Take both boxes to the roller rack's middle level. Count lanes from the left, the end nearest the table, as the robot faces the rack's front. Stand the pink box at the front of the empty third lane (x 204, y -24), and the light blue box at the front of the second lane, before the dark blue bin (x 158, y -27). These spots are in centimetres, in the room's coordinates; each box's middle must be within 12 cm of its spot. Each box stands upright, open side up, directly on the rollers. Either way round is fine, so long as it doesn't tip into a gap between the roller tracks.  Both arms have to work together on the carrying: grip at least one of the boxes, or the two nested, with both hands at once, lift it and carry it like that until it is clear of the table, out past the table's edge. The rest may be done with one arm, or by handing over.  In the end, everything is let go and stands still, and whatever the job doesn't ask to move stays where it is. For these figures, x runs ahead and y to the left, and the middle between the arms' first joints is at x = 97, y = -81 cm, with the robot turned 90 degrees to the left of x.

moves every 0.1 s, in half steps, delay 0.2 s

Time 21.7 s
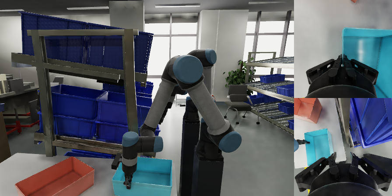C513 R523608521470595497529512595050 L477663438494599511515490598003

R478668360506484513500
R487674367506484513500
R497664384503486512500
R503642405503488510500
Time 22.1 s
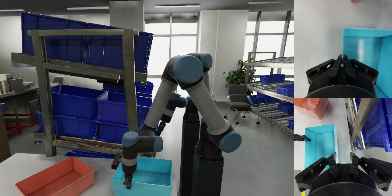C513 R518626505465594497521511597050 L477663438494599511515490598003

R504608431501492508500
R505572455501494506500
R503542473
R500522486
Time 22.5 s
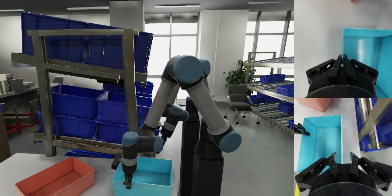C513 R518644493461592497516510598050 L477663438494599511515490598003

R499512492
R499506494
R500504496
hold
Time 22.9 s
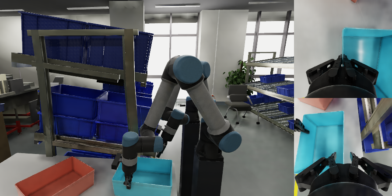C513 R518647491460592496515510598050 L477663438494599511515490598003

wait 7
R496510500
R490520501
R486530502
R482538500
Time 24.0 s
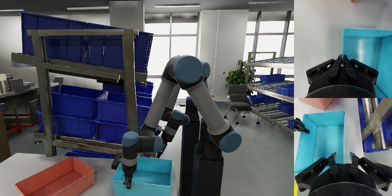C513 R518648490460591496515510598050 L477663438494599511515490598003

R482540500
R482538500
R484534500
R486532500
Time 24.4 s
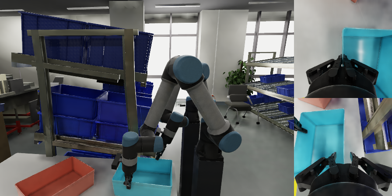C513 R517652490460591496514510598050 L477663438494599511515490598003

R486530500
R488528499
R488526499
R488524499
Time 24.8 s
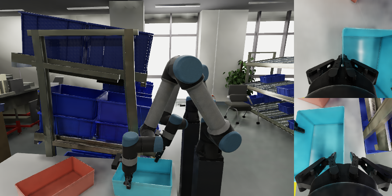C513 R515655490460591496514510598050 L477663438494599511515490598003

R490522499
R490520499
R490518499
R492516501
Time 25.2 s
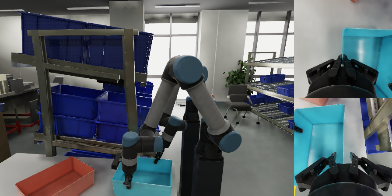C513 R514658490460591496514510598050 L477663438494599511515490598003

R492514501
R492514501
R492512501
R494512499
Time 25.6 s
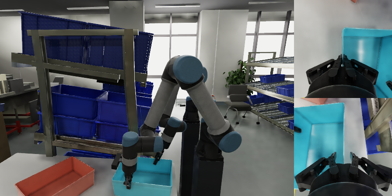C513 R513660490460591496514510598050 L477663438494599511515490598003

R494512499
R494512499
R494510499
R494510501
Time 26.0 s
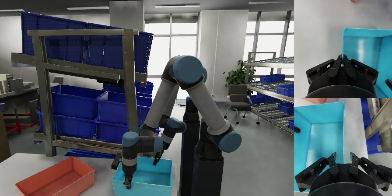C513 R513661490460591496514510598050 L477663438494599511515490598003

R494510501
R494510501
R494510501
R494510499
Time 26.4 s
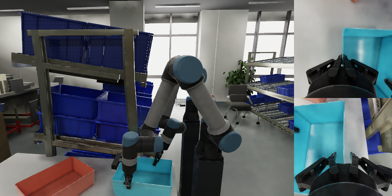C513 R512662490460591496514510598050 L477663438494599511515490598003

R494510499
R496508498500502500460
R496508500500502500460
R496506500500502500460
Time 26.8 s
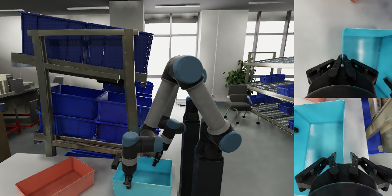C513 R512663490460591496514510598050 L477663438494599511515490598003

R498504500
R498504500500500500461
R498504500500500500476
R498504502500500500490
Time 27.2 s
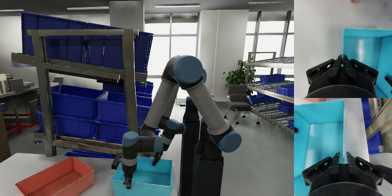C513 R512663490460591497515510598017 L477663438494599511515490598003

R498502500500500500490
R500500504 L502504502
R503496506 L502504502
R503496506 L502504502
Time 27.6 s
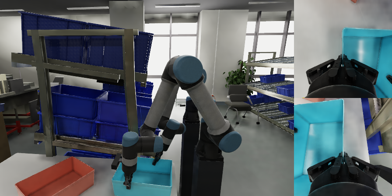C513 R512663490460591497515510598003 L477663438494599511515490598003

R503496506 L502502502
R502496504
R502496504
R502496504
R502496504
R502496504
R502496504
R502496504
R502496504
R502496504
R502496504
R502496504
R502496504
R502496504
R502496504
R502496504
R502496504
R502484504 L504490502
R502472504 L504478502
R502462504 L504468502
R502452504 L504458502
R502448504 L504452500
R502456504 L504460500
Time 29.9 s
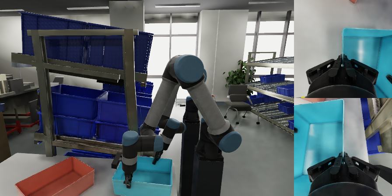C513 R512661491460591497515510598003 L477661438495599511515490598003

R502454504 L506460499500498500497
R503454506500498500497 L506458501
R505450506 L508454501
R505446506 L508450501
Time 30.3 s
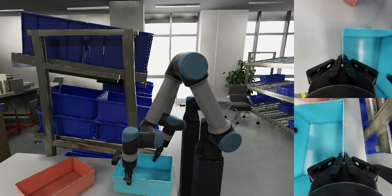C513 R512657491460592497515510598003 L477657439495599511515490598003

R505446506 L508448501500498500497
R505444506498496500497 L510448501
R505444506 L510448501500496500497
R507444507 L512448501
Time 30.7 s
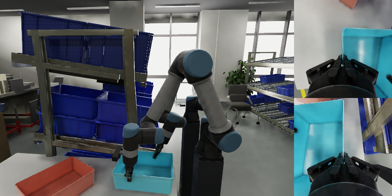C513 R513651491460592497514510598003 L478651439495599511514489598003

R507444507 L512448501
R507444507500498500497 L512448501
R507444507 L512448503500496500497
R507444507500496500497 L514448502
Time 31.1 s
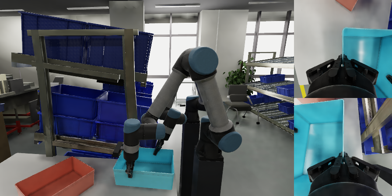C513 R513646492460592496513510599003 L479646439495599511513489599003

R509444509 L514448502
R509444509 L514448502
R509446509 L514448502500496500497
R509446509500496500497 L517448504
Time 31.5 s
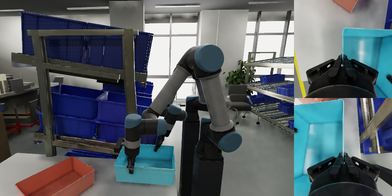C513 R514640493460592496512510599003 L481640439494599511512489599003

R511446509 L517448504
R511446509 L517448504
R511446511 L517450504500496500497
R511448511498496500497 L517450506
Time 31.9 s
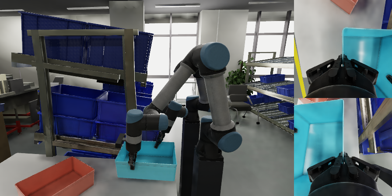C513 R515634493460592495511510599003 L482634439494599511510489599004

R513448511 L519450506
R513448511 L519450506
R513448511 L519450506
R513448511500496500497 L519450506500498500497
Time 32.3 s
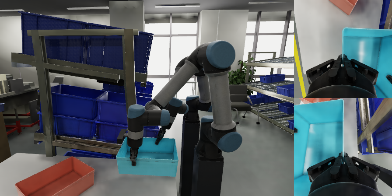C513 R516628494460592495509510599003 L484629440494599511509489599004

R513448511 L519452506
R513448511 L519452506500496500497
R515448512 L519452508
R515448512 L519450508
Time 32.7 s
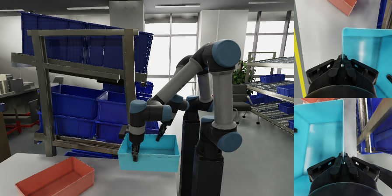C513 R517623495460592494508510599003 L486623441494599511508489599004

R517448512498496500497 L521450508
R515448512 L519450508500498500497
R517448512 L519450508
R517448512 L519450510
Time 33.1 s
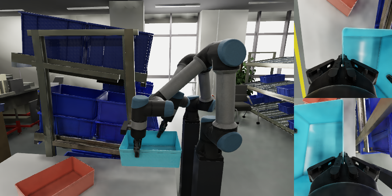C513 R519618497461592494507510599003 L488618441494599511507489599004

R517448512 L519450510498498500497
R517448512500498500497 L519450510
R517450512 L519452510
R517450512 L519452510500498500497
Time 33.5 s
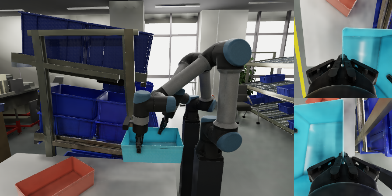C513 R521612498461592493506510599003 L491612442494599511506489599004

R517448512500496500497 L521450510
R518448514 L521450510
R520448514 L521450512500498500497
R520450514 L519450512
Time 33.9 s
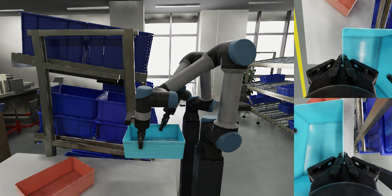C513 R522607499461592493505510599003 L493607443494599511505489599003

R520450514 L520452514
R522450514 L520452514
R522450516 L522452514
R522450516 L522452514
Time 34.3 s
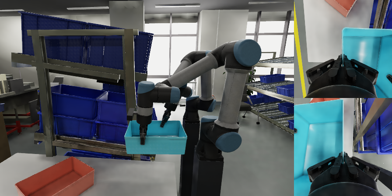C513 R524602501461592493504509599003 L495602445494599511504489599003

R522450516 L522452514500498502497
R522450516 L522452514
R522452516 L522452516
R524452517 L522452516
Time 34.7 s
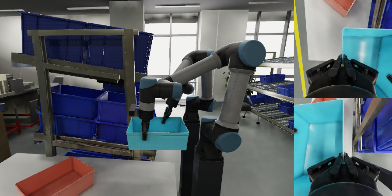C513 R527596502461592493504509599003 L498597446494599511504489599003

R524452517 L522452516
R524452517 L522452516
R524452517 L522454518
R524452517 L522454518
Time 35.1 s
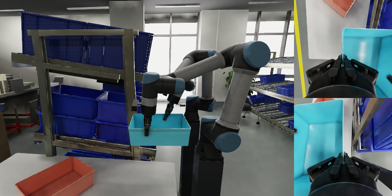C513 R529591504461592493504509599003 L500592448493599511503489599003

R524452519 L522454518
R526452519 L522454518
R526452519 L522454518
R526454519 L522454520500502500497
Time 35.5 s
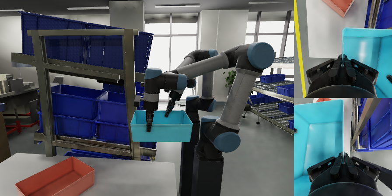C513 R532586506461592493504509599003 L503587450493599511503489599003

R526454519 L522454520
R528454519 L522456520
R529454521 L525456521
R529456521498502502497 L525456521500502500497
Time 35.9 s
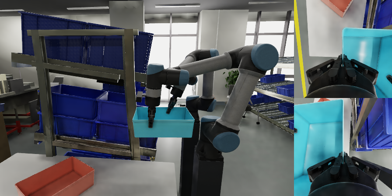C513 R534582508461592493504509599003 L505582452494599511504489599003

R529456521 L525458521
R529456521 L523458524500504500497
R531458521498504502497 L523458524
R531458523 L523460524
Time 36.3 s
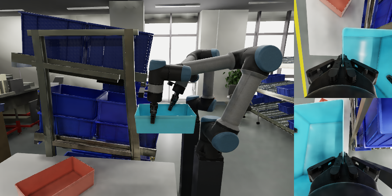C513 R537577510461592493505510599003 L508577454494599511504489599003

R531458523 L523460524500504500497
R531458523498504500497 L523460526
R531460523 L523462526500506500497
R533460524500504500497 L523462528
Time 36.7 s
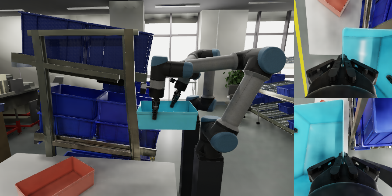C513 R541573512461592493506510599003 L511573457494599511506489599003

R533460524500506502497 L523462528
R533460522 L523462528500506502497
R533460524500506502497 L523462528
R533460524 L523462528500506502497
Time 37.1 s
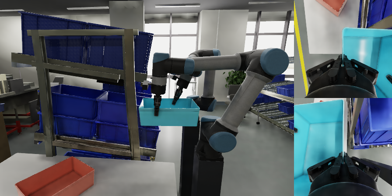C513 R544569515461592494508510599003 L513569460495599511508489599004

R533462524498506500497 L523464530500506500497
R533462524498506500497 L523464530500506500497
R533464526498506500497 L522464530500506500497
R533464526498506500497 L522466532500506500497
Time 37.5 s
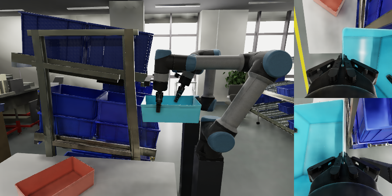C513 R548565518461592495510509599003 L516565464495599512510489599004

R533464526498508502497 L522466534500508502497
R535466528500508502497 L522468534500508502497
R535466528500508502497 L522468534500508502497
R535466528500508500497 L522468534500508502497
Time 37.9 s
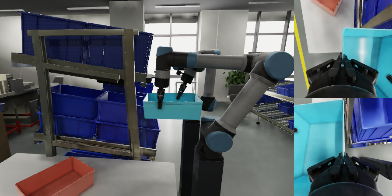C513 R552561521461592496513510599003 L518562468495599512513489599004

R535468528498508500497 L522470536498508500497
R535468528498508500497 L522470536498508500497
R536470530498508500497 L520472538498508500497
R536470530498508502497 L520472538500510500497
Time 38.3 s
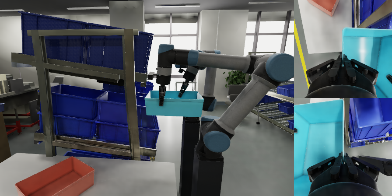C513 R556558524461592498516509598003 L520559472495599512516489598004

R536470530498508502497 L520472538500510502497
R536470530498510502497 L521474540500510502497
R536472530500510502497 L521474540500510502497
R536474532500510500497 L521476542500510500497
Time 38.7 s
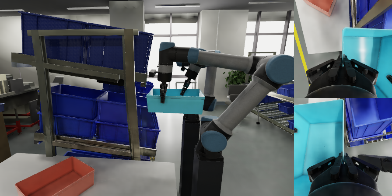C513 R560556527461592499519510598003 L523556476496599512519489598003

R536474532500510500497 L521476542500510500497
R536474532498510500497 L521478542500510500497
R529478525498508500497 L516482532500508500497
R529480525498508502497 L516482532500508500497
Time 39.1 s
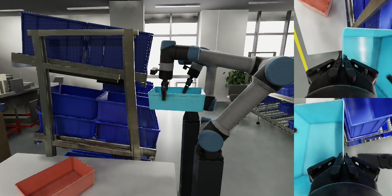C513 R564553530461592501523509597003 L525554481496599512523489597003

R529480525498508502497 L516482534500508500497
R529480529498510502497 L516482538500510502497
R532480531500510502497 L517482540500510502497
R532480533500510500497 L517482542500510502497
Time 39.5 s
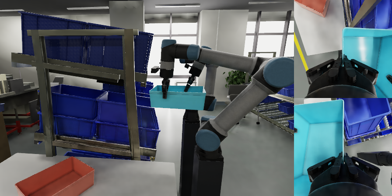C513 R568551533461592502527509596003 L526552486497599512527489596003

R529482527500508500497 L516484536500510500497
R527482527498508500497 L514486537500510500497
R527482527498510500497 L514486539500510500497
R529484529498510502497 L515486541500510500497
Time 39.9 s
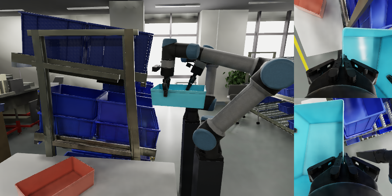C513 R571550537461592504531509595003 L528550491497599512530489595003

R530484531498510502497 L515486543500510500497
R530484533498510502497 L517486544500510500497
R528484531498510502497 L515488541502510500497
R528486531500510500497 L515488541502510502497
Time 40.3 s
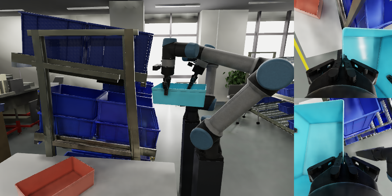C513 R574548540461592506534509593003 L529549496498599512534489593003

R528486531500510500497 L515488543502510500497
R528488533500510500497 L515490543500510500497
R528486533498510500497 L515488545500510500497
R528488533498510502497 L515488547500510500497
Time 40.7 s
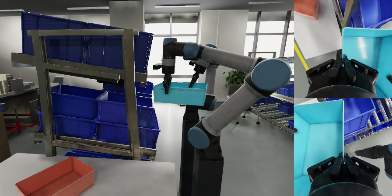C513 R578547543461592507538509592003 L531548501499599513538489592003

R526488531498508502497 L513490541500510502497
R524490532498508502497 L513490543500510500497
R524490532500510500497 L513492543500510500497
R524490534500510500497 L513492545500510500497
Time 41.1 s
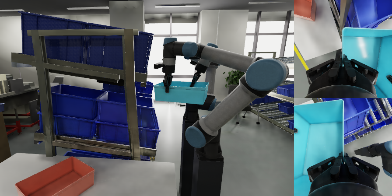C513 R581546547462592509542509590003 L533547506499599513542489590003

R524490534500510500497 L513492547500510500497
R524490535500510500497 L511492547500510500497
R522490532498508502497 L511492543500508500497
R520490532498508502497 L511492543500508500497
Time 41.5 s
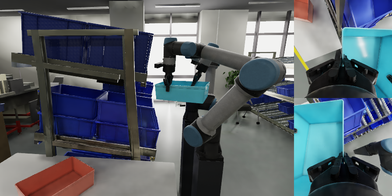C513 R584546550462592511546508589003 L534547512500599513545489589003

R520490532498508502497 L511492543502508500497
R520492534498508502497 L511494545502510500497
R520492534500508500497 L511494547502510500497
R520494536500508500497 L511494547500510500497
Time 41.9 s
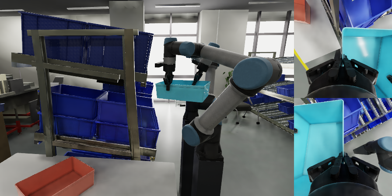C513 R586545554463592512549509587003 L535546517500599513548489587003

R518494532500508500497 L509494543500508500497
R518494532500508500497 L509494543500508500497
R518494532498508500497 L509494543500508500497
R518494534498508500497 L509494545500508500497
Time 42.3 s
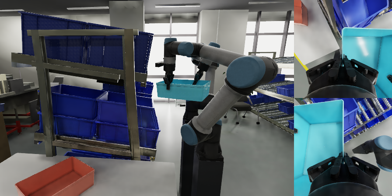C513 R588544557463592513551508585004 L536546522501599513551488585003

R518494536498508500497 L511492547500508500497
R518494538498508500497 L512492549502508500497
R516494532500506502497 L509494541502508500497
R516494532500506502497 L509494541502506500497
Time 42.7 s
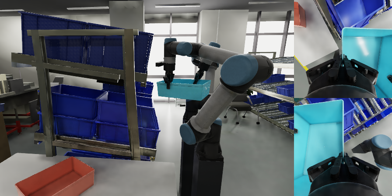C513 R590543561464592514554508584004 L537545528501599513554488583003

R516494534500506502497 L509494543500506500497
R516494536500506500497 L509494545500506500497
R516494538500506500497 L509492547500508500497
R517494540498506500497 L509492547500508500497
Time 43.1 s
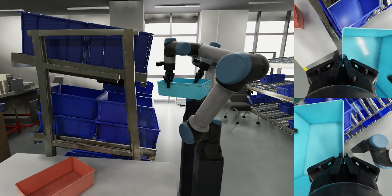C513 R592543565464592516557508582004 L538545533502599513556488582003

R514494535 L509494539500506500497
R512494535498506500497 L509494539
R512494535 L509494541500506500497
R512494539500506500497 L509492543
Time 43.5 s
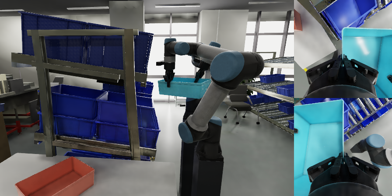C513 R594542569465592516558508581004 L539544538502599513558488580003

R513494541 L509492547500506500497
R513494541500506500497 L507492547
R510494535 L507494540
R510494535 L507492540502504500497
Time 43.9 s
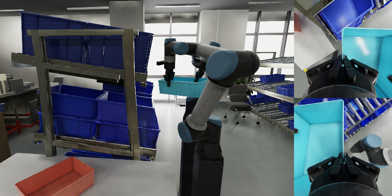C513 R595541573465592517560508580004 L540544543502599513560488579003

R510494537500504500497 L507492540
R510494539 L507492543502504500497
R511492543498504500497 L507490545
R511492545 L509490547500504500497
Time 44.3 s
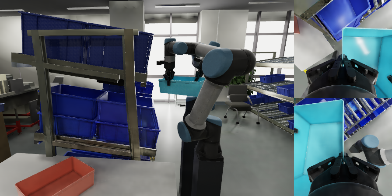C513 R597541577466592518561508579004 L540543548503599513561488578003

R508494537 L506492538
R508494537500504500497 L506490538
R508492537 L507490540500504500497
R509490541 L507490542
